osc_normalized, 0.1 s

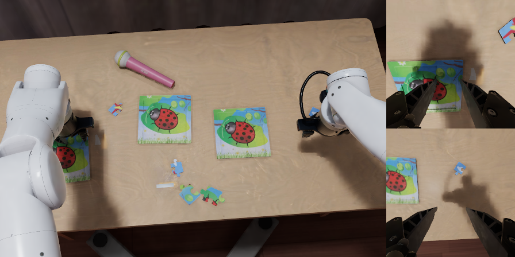R 437 -367 103, 6 -7 -100, -5 -100 7, 57. L 508 267 22, -11 -2 -99, 2 -100 1, 46. Camera 90 -11 1091, 37 -4 -93, -10 -99 0

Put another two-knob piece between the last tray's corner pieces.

[0.000, 0.000, 0.000, 0.000, 0.000, 0.000, -0.40, -0.039, 0.030, 0.040, -0.002, -0.036, 0.049, -0.21]
